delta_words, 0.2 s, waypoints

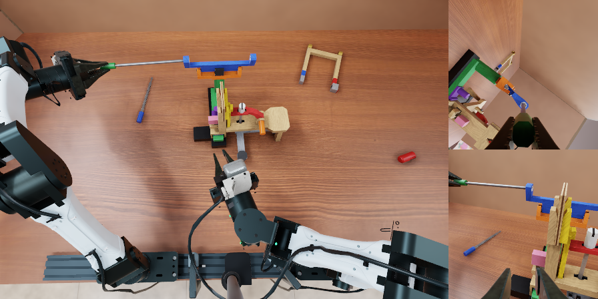R -8 587 175, -37 7 93, 93 -1 37, 20. L -298 584 405, 79 32 52, -5 -81 59, 14. Camera 787, 0 95 31, 100 0 0

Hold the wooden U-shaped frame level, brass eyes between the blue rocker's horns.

R open 1 L right 1 down 1 tipaway 0 close 14
